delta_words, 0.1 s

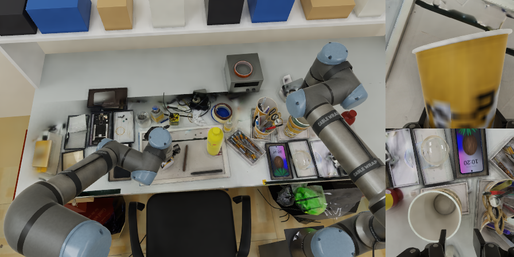R 425 973 546, 4 100 0, -100 4 6, 36. L -122 1186 395, -4 100 9, 89 0 45, 70. Camera 1220, 0 91 42, 100 0 0

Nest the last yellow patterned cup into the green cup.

R close 1 L up 25 tipaway 0 close 40
